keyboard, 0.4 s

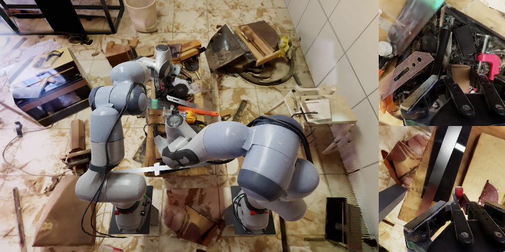R -63 1042 400, -1 100 -2, -47 1 88, 13. L -145 1083 868, -1 100 0, -54 0 84, 36. Camera 1118, 0 88 48, 100 0 0

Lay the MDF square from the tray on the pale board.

R> a46 f2 s2 e1 x13 L> s1 x36
